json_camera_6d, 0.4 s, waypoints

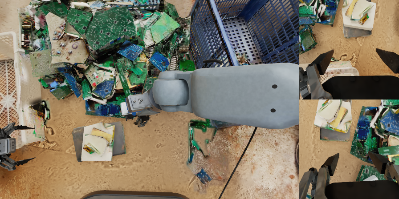R -69 57 642, -41 26 87, -24 -96 18, 75. L -410 155 568, 36 11 93, 17 97 -18, 100. Camera 796, 6 -19 -98
{"right": {"position": [-0.069, 0.057, 0.642], "rotation": [-0.879, 0.133, -0.458, -0.236, -0.956, 0.175], "gripper": 0.075}, "left": {"position": [-0.410, 0.155, 0.568], "rotation": [0.917, -0.223, -0.330, 0.169, 0.968, -0.184], "gripper": 0.100}}

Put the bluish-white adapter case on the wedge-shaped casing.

{"right": {"position": [0.047, -0.043, 0.679], "rotation": [-0.700, 0.520, -0.489, -0.638, -0.763, 0.104], "gripper": 0.075}, "left": {"position": [-0.410, 0.155, 0.568], "rotation": [0.917, -0.225, -0.329, 0.172, 0.968, -0.183], "gripper": 0.101}}
